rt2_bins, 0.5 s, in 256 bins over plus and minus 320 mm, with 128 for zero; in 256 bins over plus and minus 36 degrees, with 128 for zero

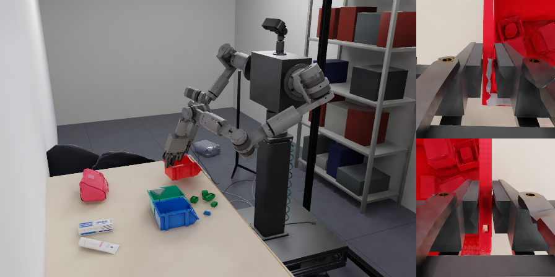R 452 -114 109, 42 9 -90, 17 -99 -2, 10. L 525 -28 117, 16 -43 -89, -98 -16 -10, 10. Camera 932 1681 896, -32 -88 -34, -94 34 0

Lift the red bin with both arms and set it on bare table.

0 128 128 122 128 128 128 255 127 128 122 128 128 128 255
